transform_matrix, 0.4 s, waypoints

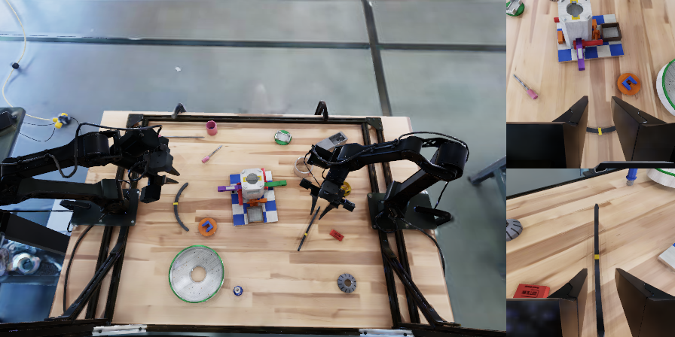R -30 -203 73, -71 38 -59, 48 87 -1, 25. L 35 235 201, 0 -60 -80, -100 1 0, 21. Camera -314 6 1024, 42 0 -91, 1 -100 1
right matrix: -0.513 0.485 -0.709 -0.030 0.297 0.875 0.383 -0.203 0.805 -0.014 -0.593 0.073; gripper: 0.025
left matrix: -0.009 -1.000 -0.001 0.035 -0.799 0.008 -0.601 0.235 0.601 -0.005 -0.799 0.201; gripper: 0.021

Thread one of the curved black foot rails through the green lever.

right matrix: -0.518 0.478 -0.709 -0.097 0.290 0.878 0.381 -0.167 0.805 -0.009 -0.593 0.017; gripper: 0.024
left matrix: -0.010 -1.000 -0.001 0.035 -0.800 0.009 -0.600 0.235 0.600 -0.005 -0.800 0.202
